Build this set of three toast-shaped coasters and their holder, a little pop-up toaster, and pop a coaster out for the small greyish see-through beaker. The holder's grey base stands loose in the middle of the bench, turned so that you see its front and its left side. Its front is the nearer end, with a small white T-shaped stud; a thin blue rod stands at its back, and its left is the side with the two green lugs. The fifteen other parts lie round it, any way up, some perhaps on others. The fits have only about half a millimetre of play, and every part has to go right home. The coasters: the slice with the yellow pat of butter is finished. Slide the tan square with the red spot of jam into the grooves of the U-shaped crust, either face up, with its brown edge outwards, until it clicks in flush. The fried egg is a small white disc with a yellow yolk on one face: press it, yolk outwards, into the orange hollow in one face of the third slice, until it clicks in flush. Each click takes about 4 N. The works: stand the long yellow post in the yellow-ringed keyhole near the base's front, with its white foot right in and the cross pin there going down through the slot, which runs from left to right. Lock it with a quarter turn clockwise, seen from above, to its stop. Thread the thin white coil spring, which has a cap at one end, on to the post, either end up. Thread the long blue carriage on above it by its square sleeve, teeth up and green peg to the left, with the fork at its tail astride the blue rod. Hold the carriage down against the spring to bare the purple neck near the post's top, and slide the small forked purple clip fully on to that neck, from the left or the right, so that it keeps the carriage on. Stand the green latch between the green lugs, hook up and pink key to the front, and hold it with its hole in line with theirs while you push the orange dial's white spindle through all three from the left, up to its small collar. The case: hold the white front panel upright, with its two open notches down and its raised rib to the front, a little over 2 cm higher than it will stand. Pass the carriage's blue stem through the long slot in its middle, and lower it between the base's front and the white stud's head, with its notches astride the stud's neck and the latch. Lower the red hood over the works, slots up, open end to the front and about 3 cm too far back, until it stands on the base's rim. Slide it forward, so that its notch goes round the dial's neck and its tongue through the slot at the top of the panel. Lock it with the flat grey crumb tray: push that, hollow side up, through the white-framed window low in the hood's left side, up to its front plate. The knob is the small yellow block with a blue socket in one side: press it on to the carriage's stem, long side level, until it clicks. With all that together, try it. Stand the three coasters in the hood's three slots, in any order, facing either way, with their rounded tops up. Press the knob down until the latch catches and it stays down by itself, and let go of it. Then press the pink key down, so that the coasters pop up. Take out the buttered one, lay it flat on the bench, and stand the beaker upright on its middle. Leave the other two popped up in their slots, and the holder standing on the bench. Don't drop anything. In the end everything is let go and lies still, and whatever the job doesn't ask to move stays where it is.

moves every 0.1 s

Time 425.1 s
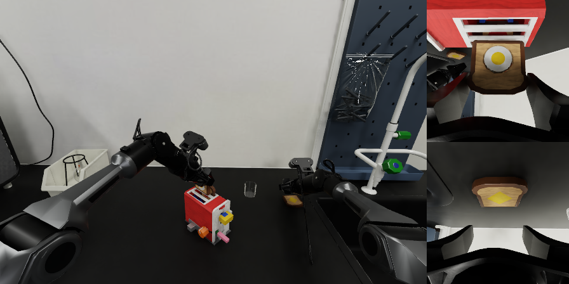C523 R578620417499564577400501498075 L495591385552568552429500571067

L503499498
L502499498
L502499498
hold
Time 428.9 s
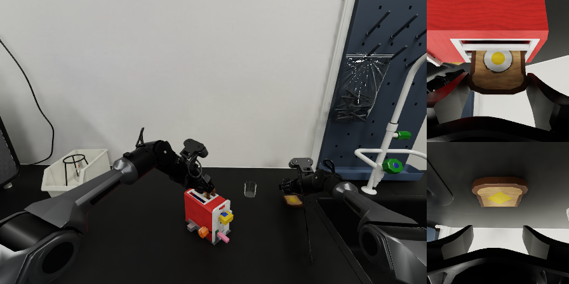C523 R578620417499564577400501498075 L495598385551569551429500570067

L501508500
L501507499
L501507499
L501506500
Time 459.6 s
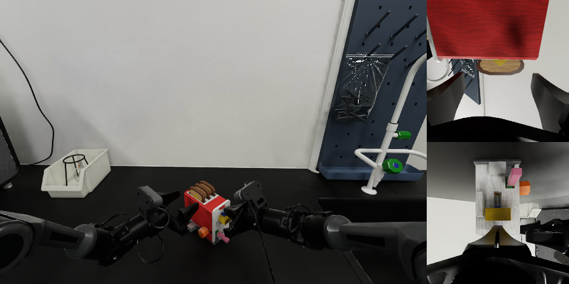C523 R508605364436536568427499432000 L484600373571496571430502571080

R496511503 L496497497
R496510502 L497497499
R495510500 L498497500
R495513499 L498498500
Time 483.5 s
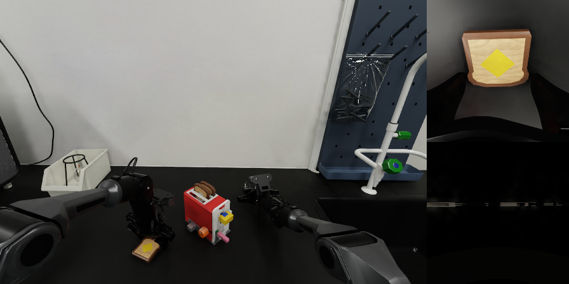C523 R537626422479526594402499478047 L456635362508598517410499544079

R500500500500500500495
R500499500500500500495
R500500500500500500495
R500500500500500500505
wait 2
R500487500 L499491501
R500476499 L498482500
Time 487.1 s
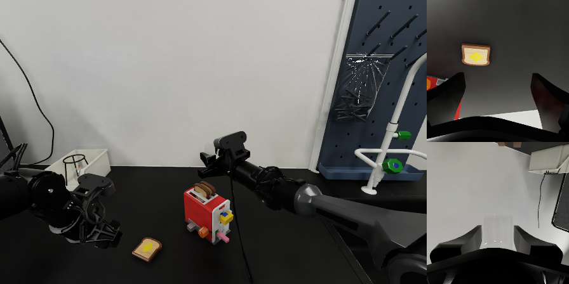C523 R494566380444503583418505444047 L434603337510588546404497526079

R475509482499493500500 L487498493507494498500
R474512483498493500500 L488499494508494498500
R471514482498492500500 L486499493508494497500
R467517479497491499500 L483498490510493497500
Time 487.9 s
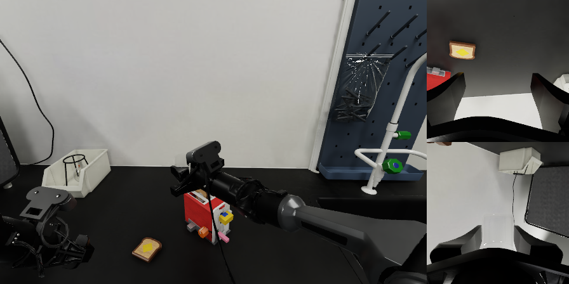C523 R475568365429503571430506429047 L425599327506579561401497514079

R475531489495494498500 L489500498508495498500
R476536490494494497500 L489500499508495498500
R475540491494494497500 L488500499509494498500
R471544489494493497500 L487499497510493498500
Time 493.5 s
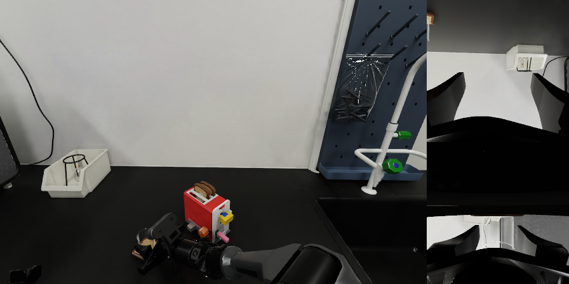C523 R450624355418526551447499415062 L408595313489549587401501487079

R500500500500500500516
hold
hold
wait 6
R509497494
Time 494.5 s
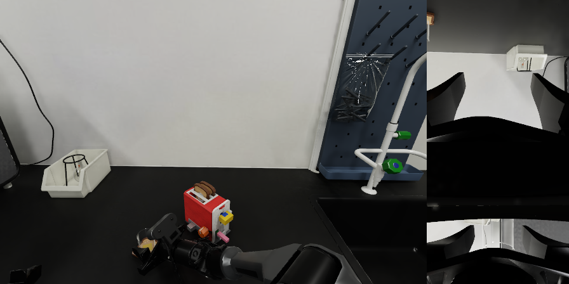C523 R450624355418526551447499415071 L408595313489549587401501487079

R520495489
R528491485
R530486486
R525482489
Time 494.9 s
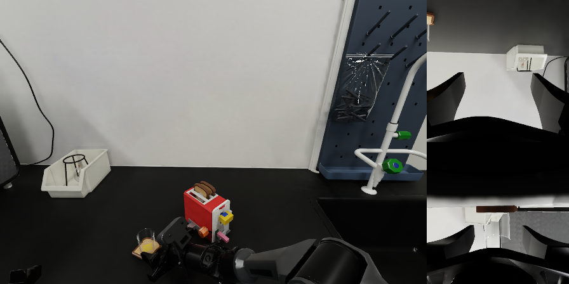C523 R458623350418528551447498415071 L408595313489549587401501487079

R520481491502501501500
R517483492
R516486492501502500500
R518489492
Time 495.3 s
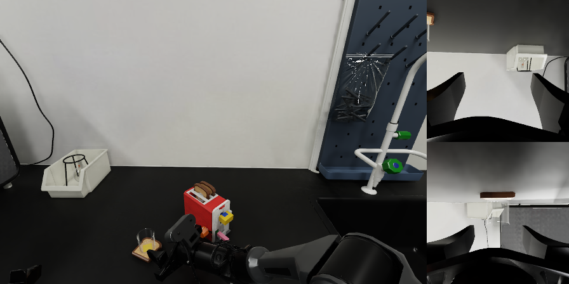C523 R463617347419526552446499416071 L408595313489549587401501487079

R520492491499502499500
R523493491498502499500
R524494490498503499500
R524496489498503498500
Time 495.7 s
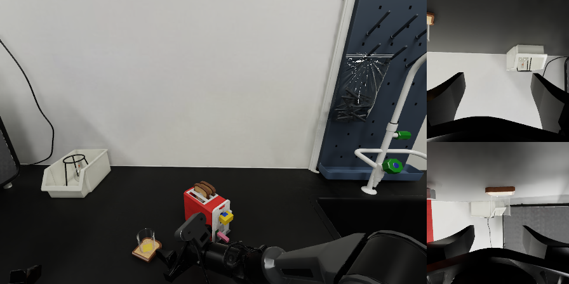C523 R471613344420528554444498418071 L408595313489549587401501487079

R524497489498503498500
R525499489498504497500
R527501490497505495500
R531503488497506493500
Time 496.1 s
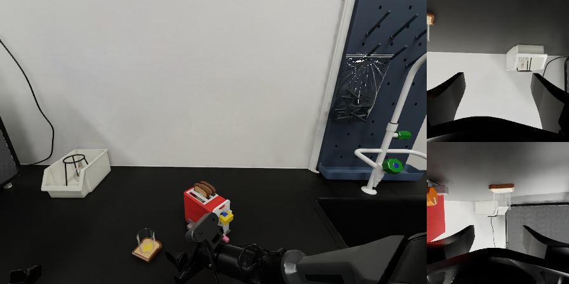C523 R478610340423530556440498420071 L408595313489549587401501487079

R535505487496507491500
R539507486495509490500
R542509485495510489500
R534512488495508491500
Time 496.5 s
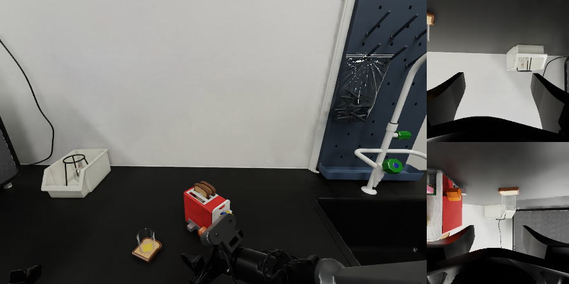C523 R488607336430535561434500425071 L408595313489549587401501487079

R535513487495507491500
R538514486494508491500
R540515484494508491500
R541516484494509491500
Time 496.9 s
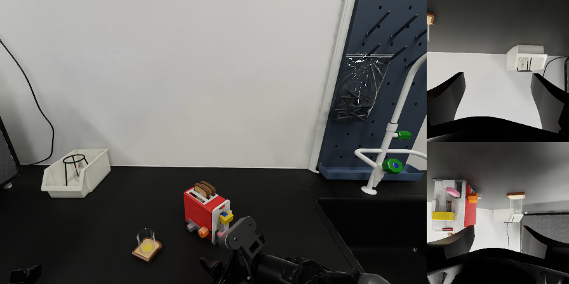C523 R501605330438541567427503431071 L408595313489549587401501487079

R542517483494509491500
R544518483494509491500
R532519487494506492500
R532520487494506492500
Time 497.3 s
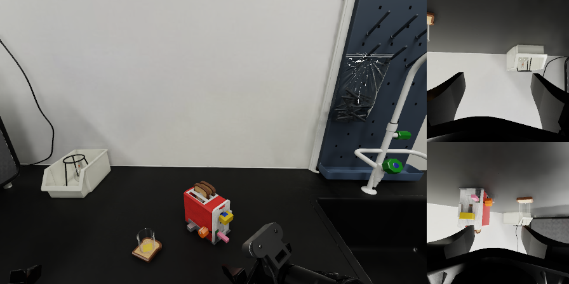C523 R512603326446544572422504438071 L408595313489549587401501487079

R535521485493507492500
R542521483493509492500
R532522487493507493500
R532523487493507493500
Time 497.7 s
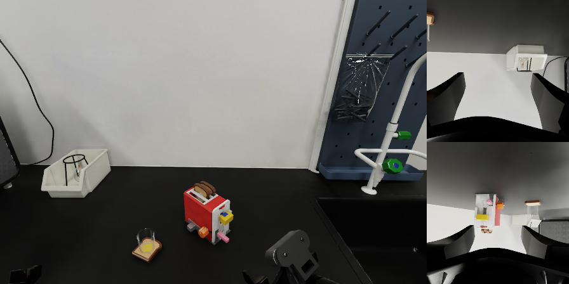C523 R522603322453546575417505445071 L408595313489549587401501487079

R535523485493508493500
R541524482493510493500
R531524486493508493500
R532524486493508494500
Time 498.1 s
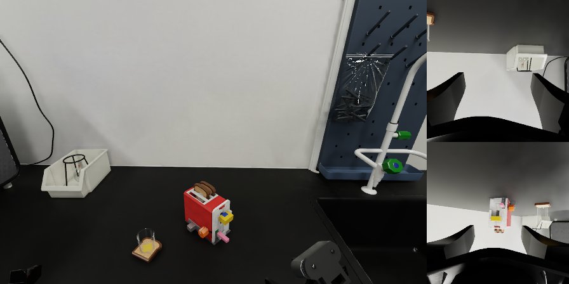C523 R533602317461546580412506453071 L408595313489549587401501487079

R535524485493510495500
R541525483493511495500
R530525487492508495500
R530525487492509495500
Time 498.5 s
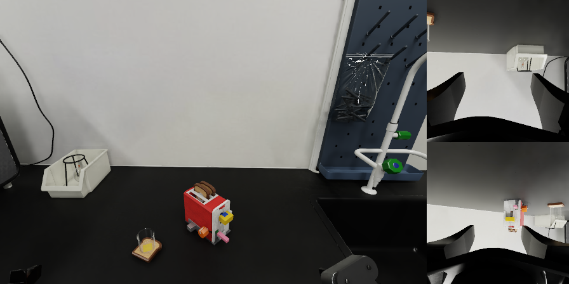C523 R545602312471545585407506465071 L408595313489549587401501487079

R534524485493511496500
R541525482493514496500
R543526481493516497500
R543526482493517498500
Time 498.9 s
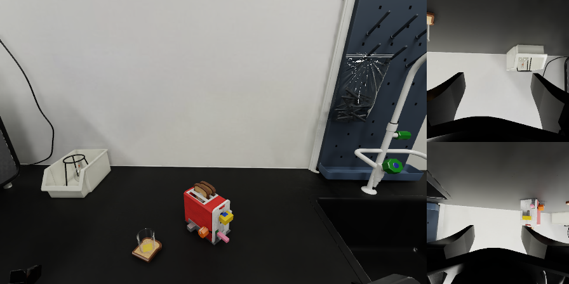C523 R558602307485541590402505481071 L408595313489549587401501487079

R535525485493515499500
R535525485493516499500
R537524485493518500500
R529524488492514500500
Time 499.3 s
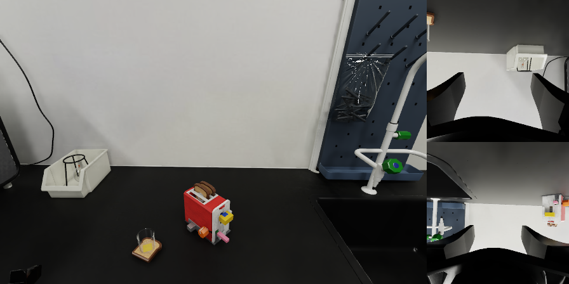C523 R570602302501536593400503500071 L408595313489549587401501487079

R530524488491516500500
R533524486490518501500
R537524485487521503500
R537525484484522504500
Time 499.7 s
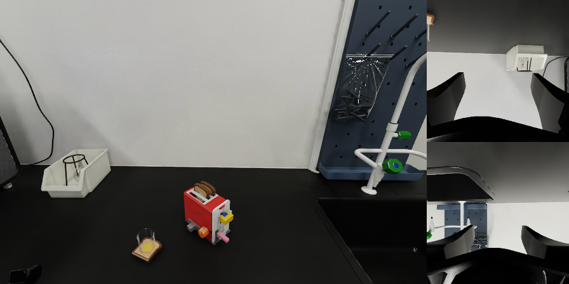C523 R581603298520536591402499521071 L408595313489549587401501487079

R534524485483521504500
R530519487484518504500
R525517490486515504500
R521516492487512503500
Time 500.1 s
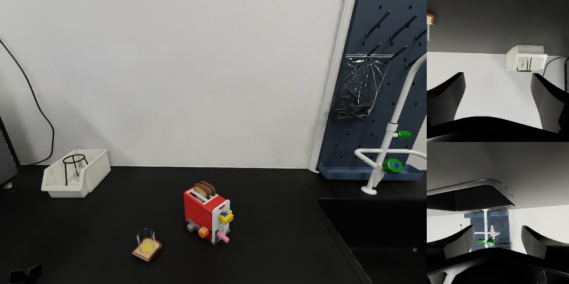C523 R590605294535542584409495541071 L408595313489549587401501487079

R517517493487510502500
R515517494487508502500
R513518495487506502500
R513518496487506501500
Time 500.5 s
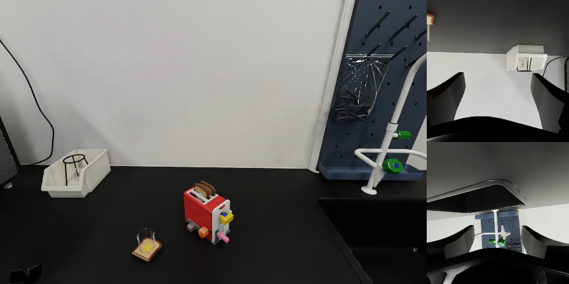C523 R593604293541543580413493549071 L408595313489549587401501487079

R512518496487505501500
R512518496488505501500
R511517497488504501500
R508517498488502501500
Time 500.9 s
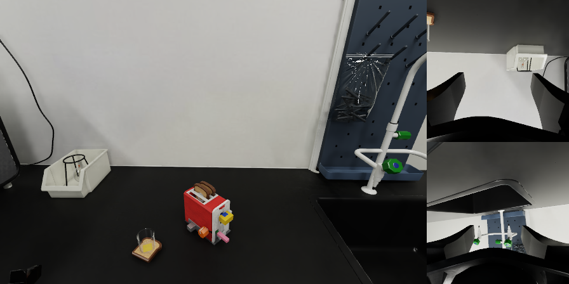C523 R596605291546544577416493554071 L408595313489549587401501487079

R506517499488501501500
R504517500488500501500
R504517501488499501500
R503516501488499501500
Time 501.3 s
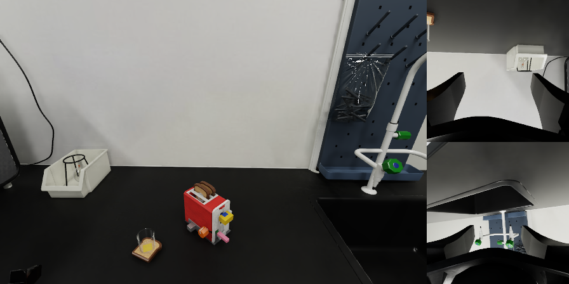C523 R597605291547544576417493555071 L408595313489549587401501487079

R503516501489499501500
R502514500490499501500
R502512500492499500500
R501508500494499500500
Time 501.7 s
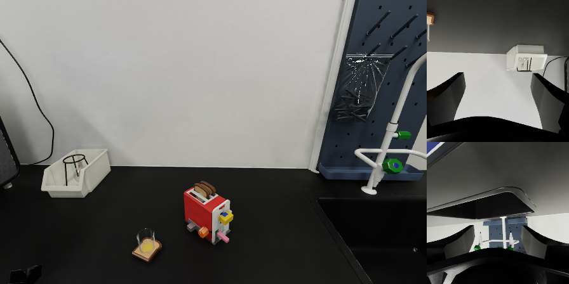C523 R597608291546550573417496555071 L408595313489549587401501487079

R501506500496500500500
R501503500
hold
hold
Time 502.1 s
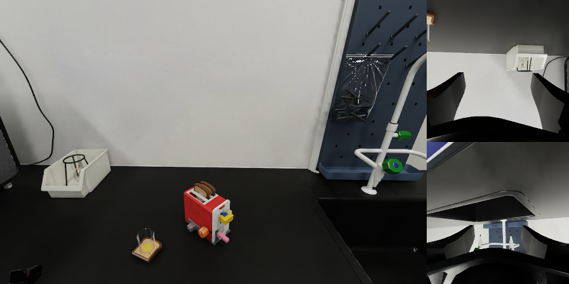C523 R598609291546552572417498555071 L408595313489549587401501487079

hold
hold
hold
hold
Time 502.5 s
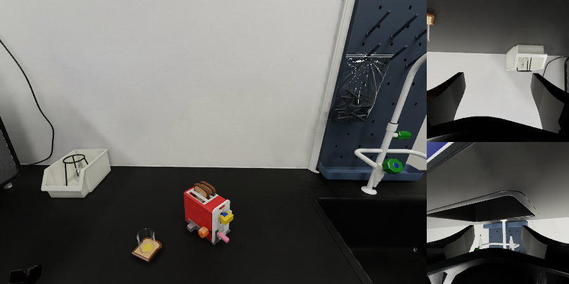C523 R598609291546552572417498555071 L408595313489549587401501487079

hold
hold
hold
hold
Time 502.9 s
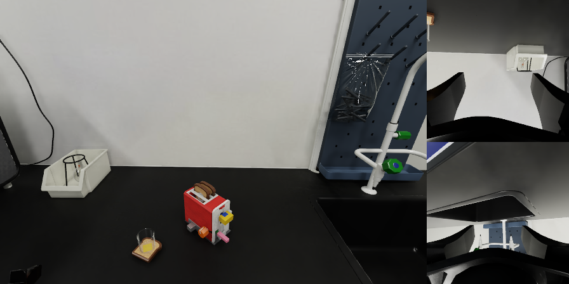C523 R598609291546552572417498555071 L408595313489549587401501487079

hold
hold
hold
hold
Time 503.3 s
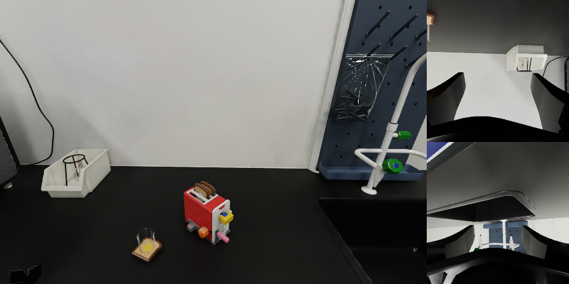C523 R598609291546552572417498555071 L408595313489549587401501487079

done
